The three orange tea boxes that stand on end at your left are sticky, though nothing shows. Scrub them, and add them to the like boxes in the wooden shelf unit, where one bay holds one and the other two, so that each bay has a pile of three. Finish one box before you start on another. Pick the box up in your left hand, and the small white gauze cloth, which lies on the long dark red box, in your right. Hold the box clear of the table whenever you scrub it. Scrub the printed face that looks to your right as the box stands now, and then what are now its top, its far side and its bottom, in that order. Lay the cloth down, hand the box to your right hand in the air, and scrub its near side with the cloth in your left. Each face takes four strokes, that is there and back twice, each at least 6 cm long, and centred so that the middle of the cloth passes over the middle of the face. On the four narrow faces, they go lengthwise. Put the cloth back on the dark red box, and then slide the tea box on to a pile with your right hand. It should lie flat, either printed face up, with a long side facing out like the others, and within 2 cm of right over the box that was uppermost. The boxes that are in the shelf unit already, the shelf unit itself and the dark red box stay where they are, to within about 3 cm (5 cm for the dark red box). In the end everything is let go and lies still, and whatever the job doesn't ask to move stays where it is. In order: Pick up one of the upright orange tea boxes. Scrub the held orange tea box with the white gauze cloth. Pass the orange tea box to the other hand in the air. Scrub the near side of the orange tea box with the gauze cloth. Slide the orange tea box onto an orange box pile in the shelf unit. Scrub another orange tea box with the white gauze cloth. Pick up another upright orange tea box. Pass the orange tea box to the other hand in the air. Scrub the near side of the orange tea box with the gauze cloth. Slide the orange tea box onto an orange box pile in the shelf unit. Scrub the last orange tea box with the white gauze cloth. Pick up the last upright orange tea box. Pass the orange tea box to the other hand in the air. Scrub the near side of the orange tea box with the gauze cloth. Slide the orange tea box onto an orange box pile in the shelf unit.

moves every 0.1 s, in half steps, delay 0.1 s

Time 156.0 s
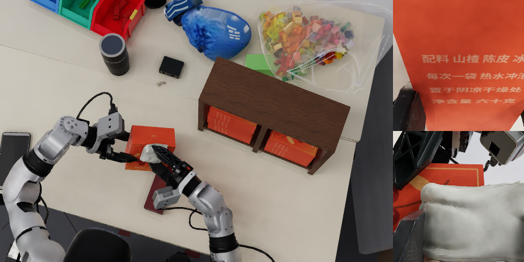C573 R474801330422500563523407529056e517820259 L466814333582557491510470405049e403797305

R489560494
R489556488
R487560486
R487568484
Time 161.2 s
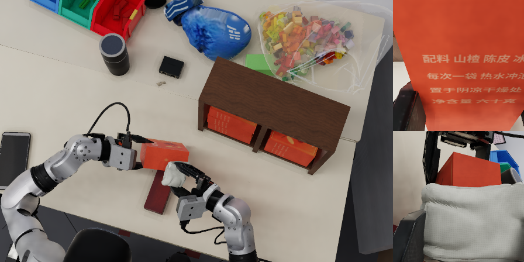C573 R486804316419528552519430568056e527811250 L475820332585551510484544412049e400805301

R520512506482502500490 L511498504538510495490
R516516507482500500490 L511498504538510495490
R513512506488502500490 L505500505526506497490
R511506504494502499490 L503498506514502497490
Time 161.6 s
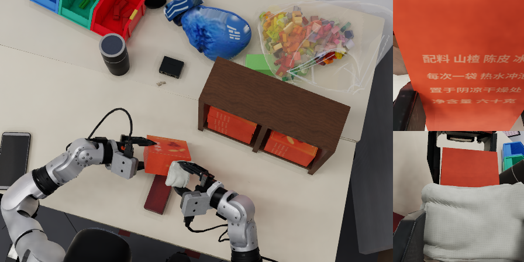C573 R488806317419533548519436575056e528810251 L477820332587548513480559422049e400806300

R509502502 L501496506508500498490
R507502503 L501496506506498497490
R507500505 L501496504
R507500505 L501494504
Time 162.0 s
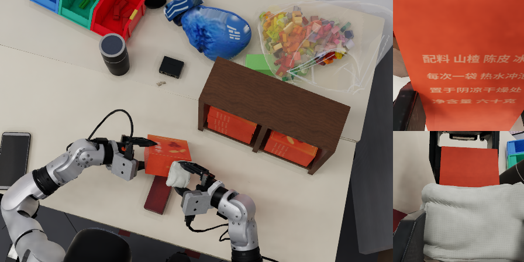C573 R488807317419534548518437575056e528810252 L477820332587547514480560423049e400807300

R507500503 L500496502
R504500501 L500496502
L498496502
hold
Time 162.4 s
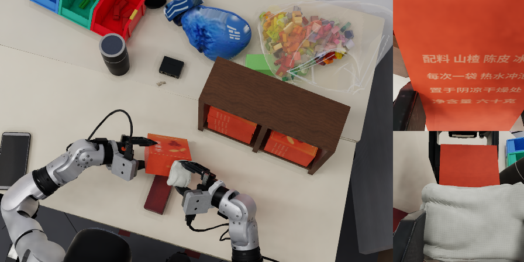C573 R489807317419534548519437575056e528810252 L477820332587546515481562424049e400807299

hold
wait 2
R520514508
R540528515500502498490
R536534519
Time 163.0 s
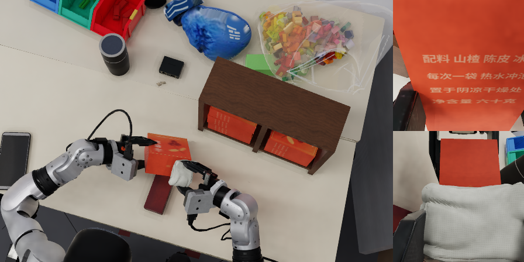C573 R492809318420534549520437576056e527810252 L477819333587546515481562424049e400807299

R522530520
R479512516
R443498511
R416488508
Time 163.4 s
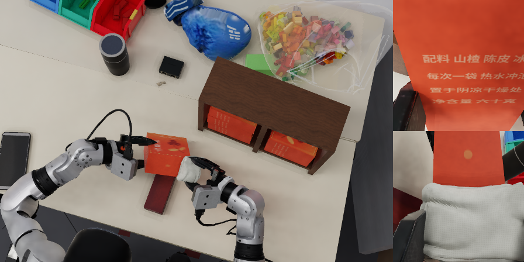C573 R492811321420534550520437575056e526811255 L476820333587547516481562424049e400807299

R408484508 L504498497
R420490506 L504498497
R422492505 L504498497
R418492506 L504498497
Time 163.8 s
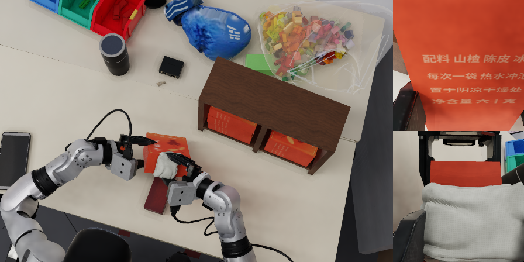C573 R478808322420534550519436575056e524812258 L476820333587547516481562424049e400807299

R469502500 L504498499
R529516494
R572524492
R584522494
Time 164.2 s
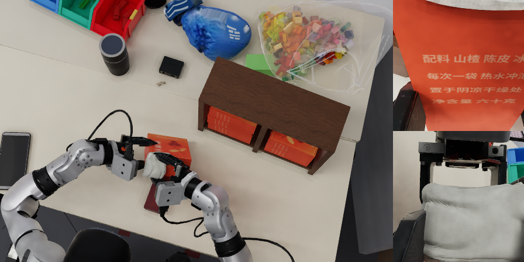C573 R478808322420534549517435574056e524812259 L477820333587546515481562424049e400807299

R574518494
R576518493
R580520492
R528510499
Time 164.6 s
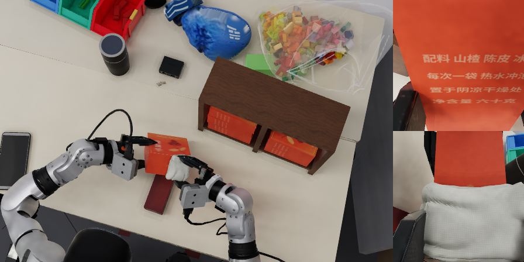C573 R491811321420534549518435574056e526812255 L477820333587546516481562424049e400807299

R470498504
R423488505
R409486506
R420490506
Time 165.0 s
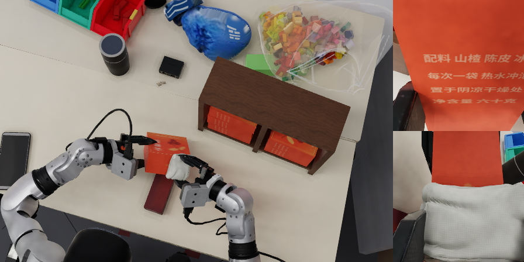C573 R484809322420534550520436574056e525812256 L476820333587546516481562424049e400807300

R420492508
R418492506
R471502499
R529518494
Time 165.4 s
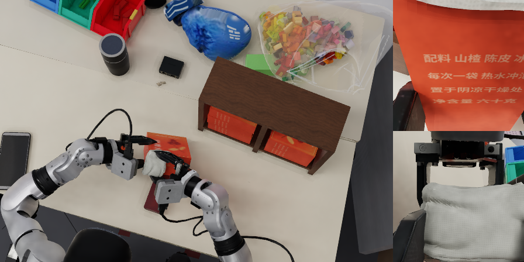C573 R472807323420533550519436574056e524812260 L477820333587546516481562424049e400807300

R572524492
R584522494
R577518495
R576518493
